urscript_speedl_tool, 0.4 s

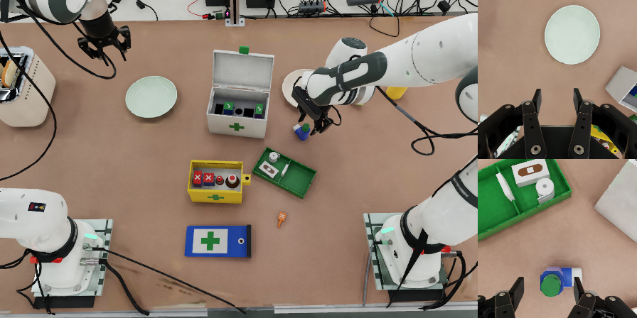R 238 995 613, -20 97 -16, -55 2 84, 64. L -366 741 689, 0 100 0, 94 0 35, 49. Camera 1070, 0 90 44, 100 0 0

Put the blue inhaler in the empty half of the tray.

speedl(in_tool([-0.006, -0.001, -0.003, 0.01, 0.67, -0.03]), a=5) # right
rq_move(69) # right
speedl(in_tool([0.000, 0.000, 0.000, 0.00, 0.00, 0.00]), a=5) # left
rq_move(112) # left
